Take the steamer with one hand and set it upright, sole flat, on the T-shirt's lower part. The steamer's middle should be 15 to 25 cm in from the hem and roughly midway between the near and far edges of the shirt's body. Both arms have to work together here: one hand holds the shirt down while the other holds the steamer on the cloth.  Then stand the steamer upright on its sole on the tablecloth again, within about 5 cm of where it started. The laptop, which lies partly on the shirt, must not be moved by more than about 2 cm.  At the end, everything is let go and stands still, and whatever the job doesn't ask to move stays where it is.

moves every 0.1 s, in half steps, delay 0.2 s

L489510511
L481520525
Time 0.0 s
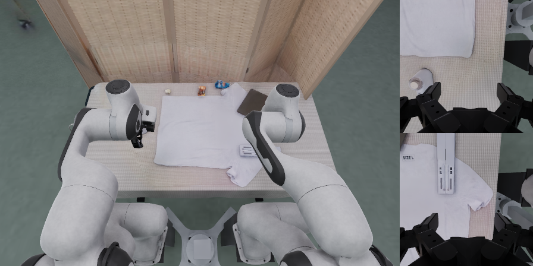C561 R571706352499600499502499400085e574622234 L446703353500600502499502400085e448622233

L459540548498496500500
L448550561
L440558575498494500500
L437560576500494500500
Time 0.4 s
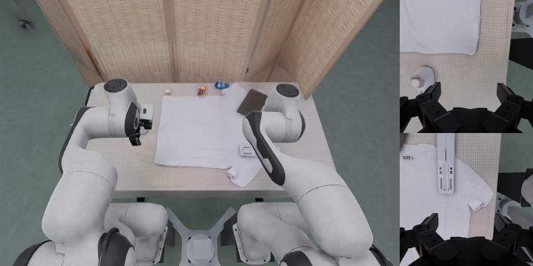C561 R571706352499600499502499400085e574622234 L441708359500600501501501400085e448618241

L435560578500496500500
L435560576498496500500
L437560578498494500500
L439560579498494500500
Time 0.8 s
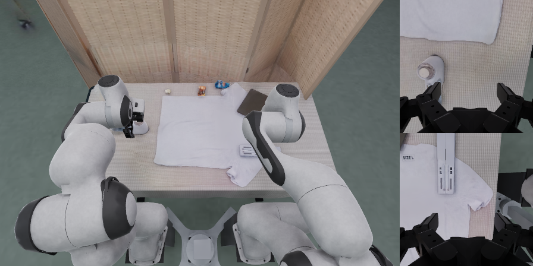C561 R571706352499600499502499400085e574622234 L428721374500600501505501400085e446614264

L437562578500494500500
L435560576
L440558575500496498500
L444554571
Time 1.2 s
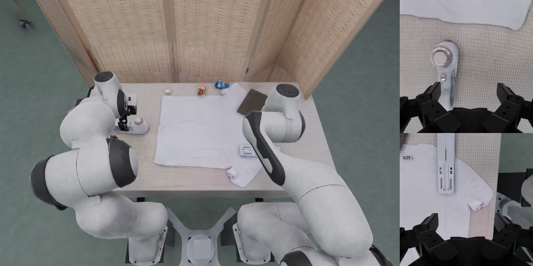C561 R571706352499600499502499400085e574622234 L415734390499600500509500400085e443616288

L457540554
L470528540
L489510517
L496502506
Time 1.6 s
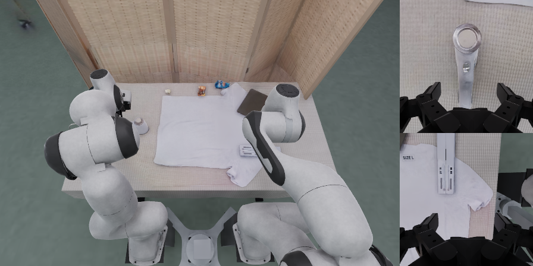C561 R571706352499600499502499400085e574622234 L405744403500600500510500401085e440622305

hold
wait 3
L502520498498500500492
L502538498500502500492
L504566500500504500484
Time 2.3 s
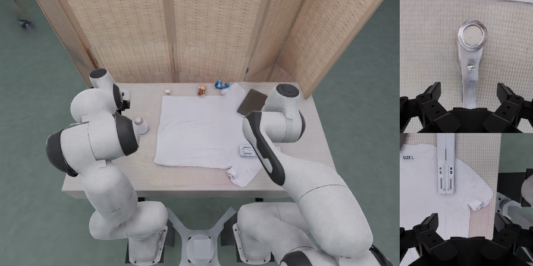C561 R571706352499600499502499400085e574622234 L404745404500600500510500401084e439624308

L504578500502504500490
L504566500500502500492
L502546502
L502518502500500500460
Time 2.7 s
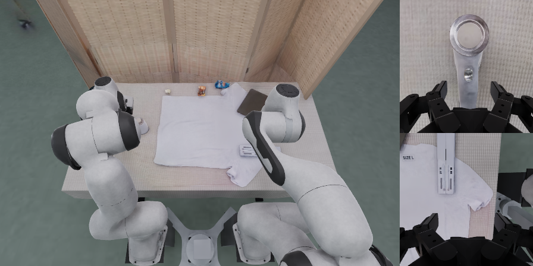C561 R571706352499600499502499400085e574622234 L405758403500600499508499400067e439627313

L500504502500500500460
L500500502500500500460
L500500502500500500460
L500500502500500500460
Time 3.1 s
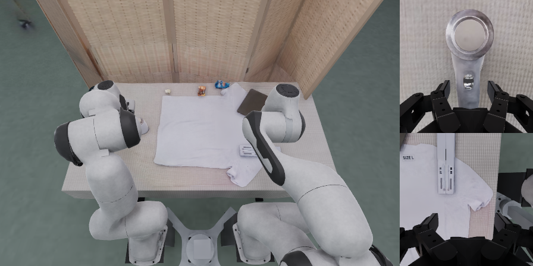C561 R571706352499600499502499400085e574622234 L405762403500600499508499400053e438629316

L500500502500500500460
L500500500500500500469
L500500500500500500469
R493514516500500500493 L500482500500500500469
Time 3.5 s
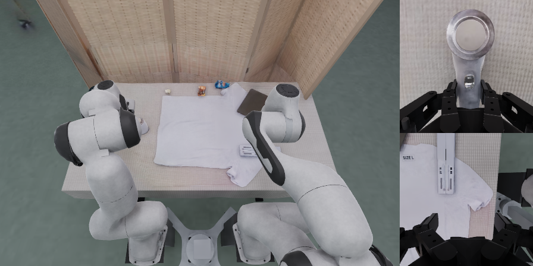C561 R571706352499600499502499400085e574622235 L405762403500600499508499400032e438629316

R486530529500500500493 L502462500
R471560558500500500480 L528432502
R463576576500500500485 L552414503
R457586590502502500470 L594440503
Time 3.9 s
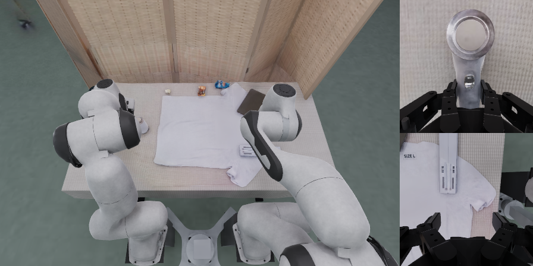C561 R569710356500600499503499400077e574620240 L406758403500600499508499400032e439627314

R457588592502502500480 L612470505
R454588593502500500465 L622498505
R454588593500500500472 L620496509
R456590594500502500465 L616490509
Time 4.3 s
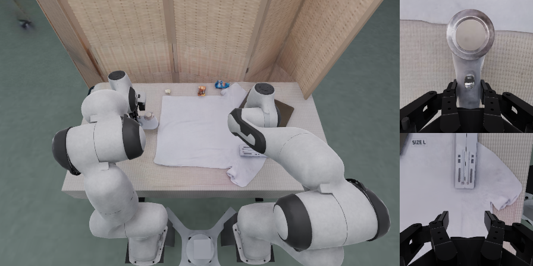C561 R560728373500600500502500400050e572614266 L425748404500600499508498400032e444622307

R459590592500502498475 L616490507
R463598584500500498475 L620494505
R465606576500500498485 L620494507
R477608555502500500493 L620494509
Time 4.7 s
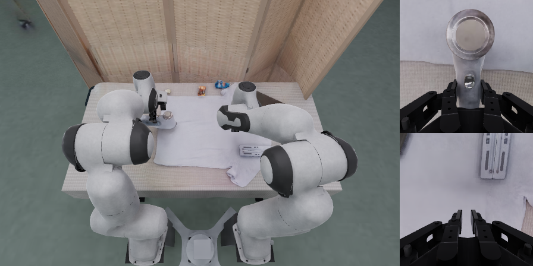C561 R551748391500600500502500400011e569618296 L450748405500600499508499400032e450622306

R484606539 L618496511
R495578516 L618500511
R500554508 L618502511
R502520502 L600522510
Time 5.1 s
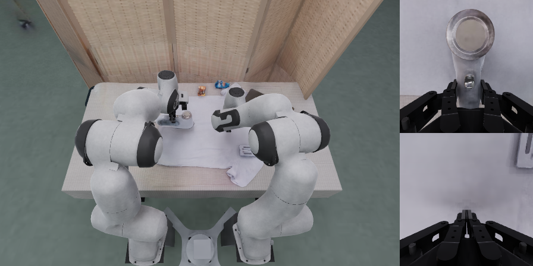C561 R546770401500600500502500400002e567627316 L475748406500600499508499400032e456624308

R502504502 L582542509
L540550508
L512542509
L496512506
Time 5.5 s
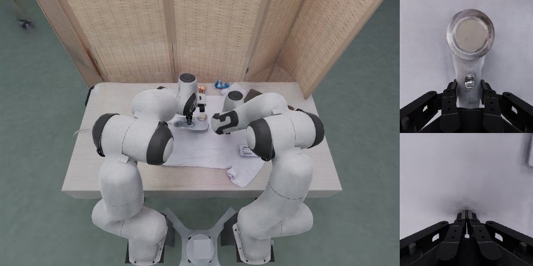C561 R547774402500600501502501400002e566631321 L495755407500600498508498400032e462628313

L498496504
L504492502
L502494502
L500496502
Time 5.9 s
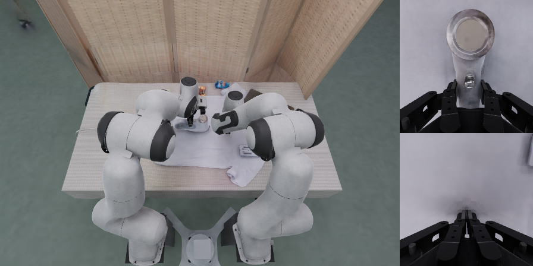C561 R547774402500600501502501400002e566631321 L495759408500600499508499400032e463630317

hold
hold
hold
hold
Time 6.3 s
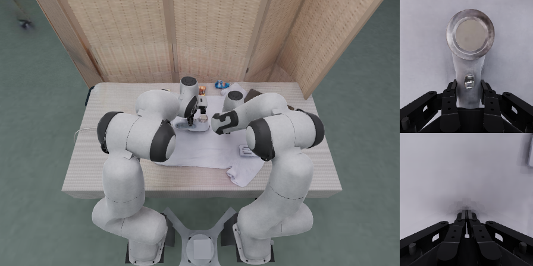C561 R547774402500600501502501400002e566631321 L495759408500600499508499400032e463630316

hold
hold
R500506500 L500504500
R500512500 L500510500
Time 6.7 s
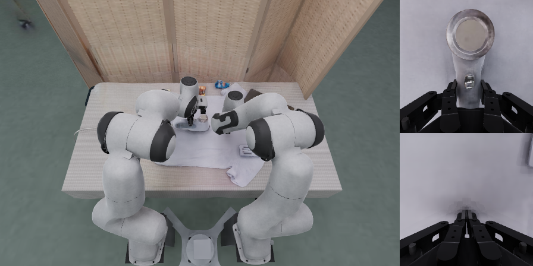C561 R547774402500600501502501400002e566631321 L495759408500600499508499400032e463630316

R500516500 L500514500
R498518504 L502518500
R498510504 L502516502
R498510504 L500514502
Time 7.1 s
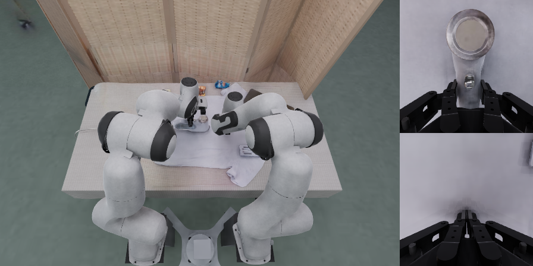C561 R547776401500600500502500400002e566631321 L495760408500600499508499400032e463630317

R498508504 L500510500
R498508504 L500510500
R498508504 L500510500
R498508504 L500510500
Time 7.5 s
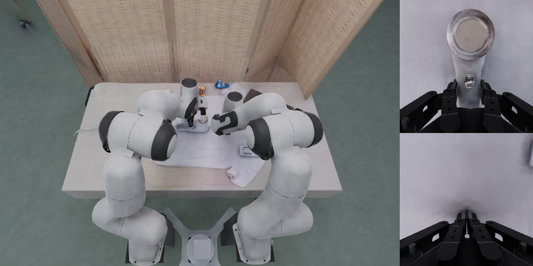C561 R547776401500600500502500400002e566631322 L495761408500600499508499400032e464631317

R498508504 L500510500
R498508504 L500510500
R498508504 L500510500
R498508504 L500510500
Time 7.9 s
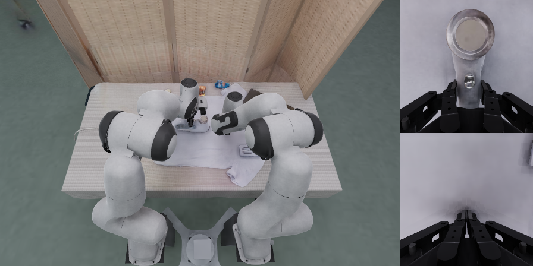C561 R547776401500600500502500400002e566631322 L495761408500600499508499400032e464631317

R498508504 L500510500
R498508504 L500510500
R498508504 L500510500
R498508504 L500510500
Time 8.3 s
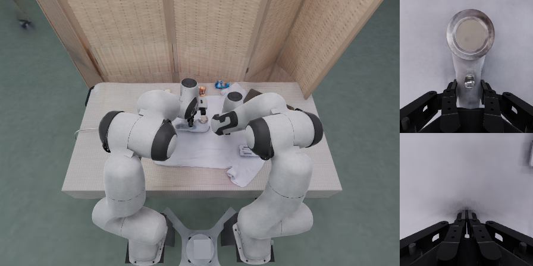C561 R547776401500600500502500400002e566631322 L495761408500600499508499400032e464631317

R498508504 L500510500
R498508504 L500510500
R498508504 L500510500
R498508504 L500510500
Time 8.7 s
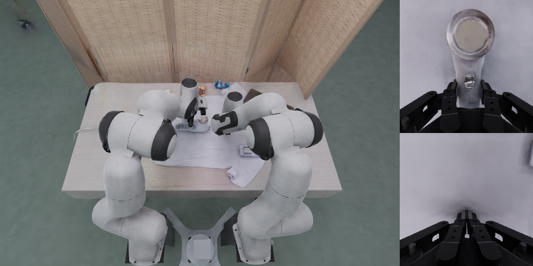C561 R547776401500600500502500400002e566631322 L495761408500600499508499400032e464631317

R498508504 L500510500
R498508504 L500510500
R498508504 L500510500
R498508504 L500510500
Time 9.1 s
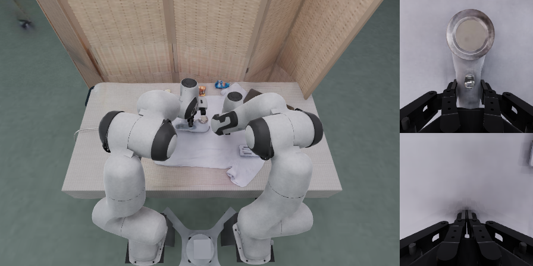C561 R547776401500600500502500400002e566631322 L495761408500600499508499400032e464631317

R498508504 L500510500
R498508504 L500510500
R498508504 L500510500
R498508504 L500510500
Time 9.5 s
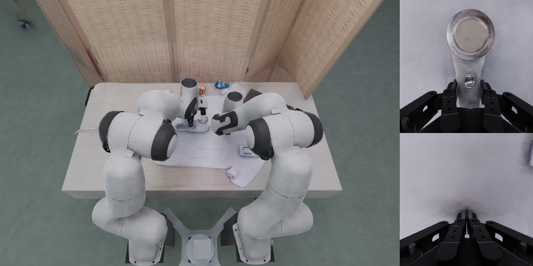C561 R547776401500600500502500400002e566631322 L495761408500600499508499400032e464631317

R498508504 L500510500
R498508504 L500510500
R498508504 L500510500
R498508504 L500510500
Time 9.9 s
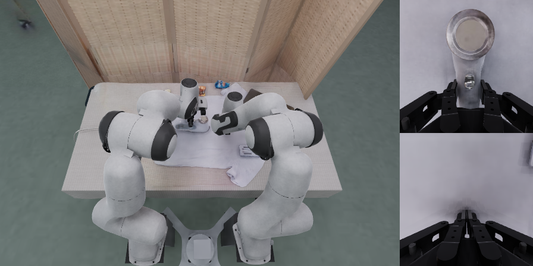C561 R547776401500600500502500400002e566631322 L495761408500600499508499400032e464631317

R498508504 L500510500
R498508504 L500490500
R498508504 L498470500
R498508504 L470440498
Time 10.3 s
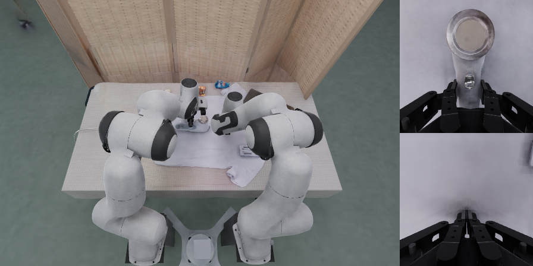C561 R547776401500600500502500400002e566631322 L495761408500600499508499400032e463630317

R498508504 L444420497
R498490504 L402444492
R498472504 L384476489
R502440498500500500521 L376502489
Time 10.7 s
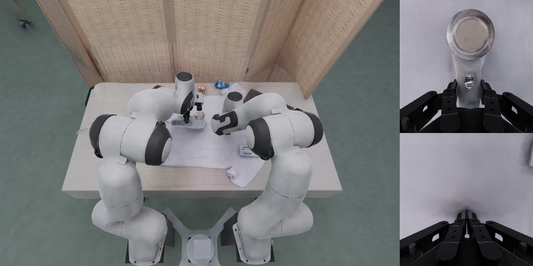C561 R547776401500600500502500400002e566631321 L487750408499600500508500400032e460626312

R503420490498500500521 L380498493
R509416479498500502540 L382494493
R514422471500500502534 L382496493
R522430463500500502540 L380498493
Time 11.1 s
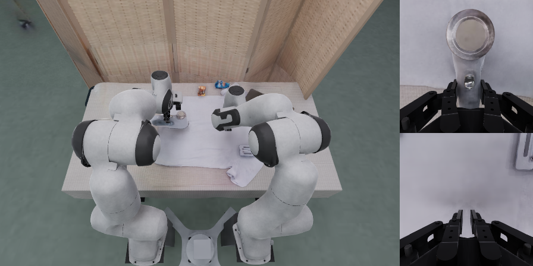C561 R547763401501600500502500400018e567625313 L461749406499600499508499400032e453623308

R522430459500500502540 L382496493
R518446465500500502540 L382496493
R514460473500500500534 L382496493
R505486486500498500525 L382504495
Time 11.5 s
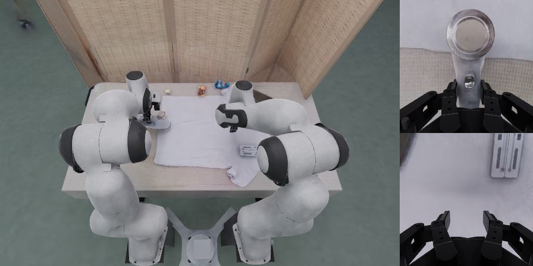C561 R552748394501600501501501400056e569618299 L436748405499600499508499400032e447622307

R500498498500498502515 L382512497
R498504502500500502506 L410538497
R498504502 L434556500
L476554503
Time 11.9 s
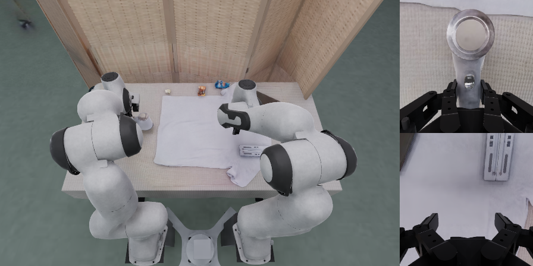C561 R553744392501600500502500400085e570617294 L411750403500600499508499400032e441624309

L494540506
L502514502
L502508502
L500508500
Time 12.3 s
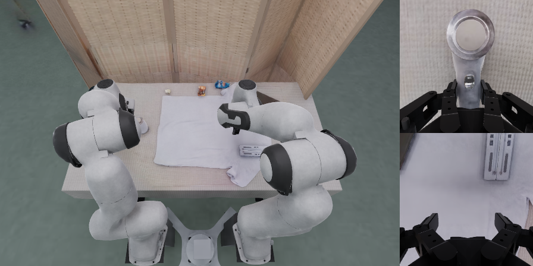C561 R553744392500600500501500400085e570617294 L405760403500600499508499400032e438628315

L500508502
L500504502
hold
hold
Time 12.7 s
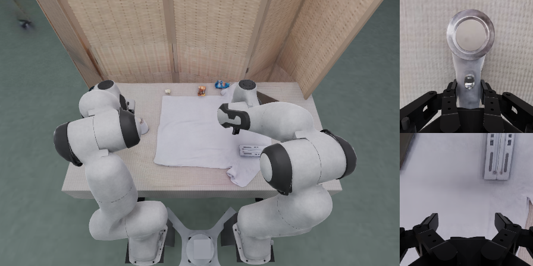C561 R553744392500600500502500400085e570617294 L405762403500600499508499400032e438629316

hold
hold
hold
hold
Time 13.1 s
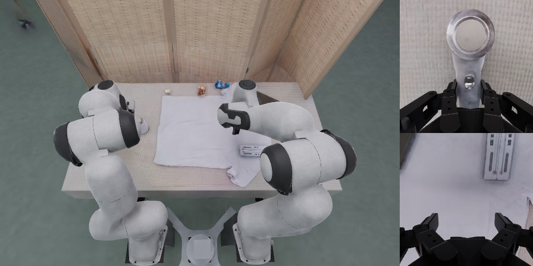C561 R553744392500600500502500400085e570617294 L405762403500600499508499400032e438629316

L500500500500500500540
L500500500500500500540
L500500500500500500540
L500500496500500500540
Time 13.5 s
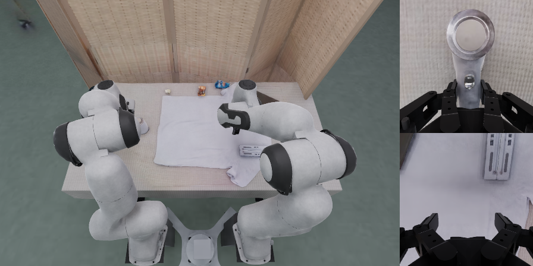C561 R553744392500600500502500400085e570617294 L405762403500600499508499400035e438629316

L500486496500500500537
L500470498500500500529
L500442498500500500521
L500428496498500500512
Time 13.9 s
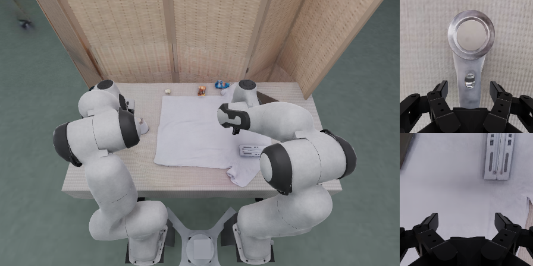C561 R553744392500600500502500400085e570617294 L405760404500600500508500400069e438628315

L498420496
L498422496
L498442498
L500460498
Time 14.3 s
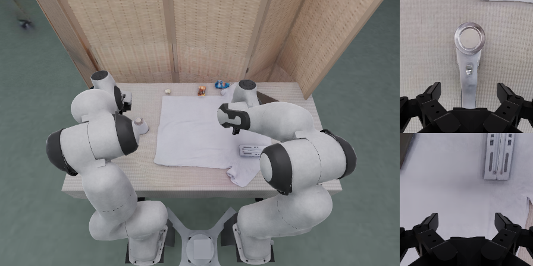C561 R553744392500600500502500400085e570617294 L405745404501600500508500400085e439623308

L500484498
L498496498
hold
hold
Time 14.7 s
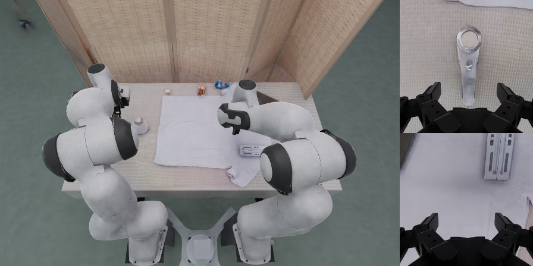C561 R553744392500600500502500400085e570617294 L405738404501600500508499400085e440621304

hold
hold
hold
hold
hold
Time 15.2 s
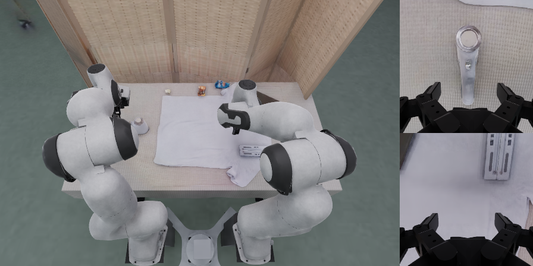C561 R553744392500600500502500400085e570617294 L405738403500600499508499400085e440621304

hold
hold
hold
hold
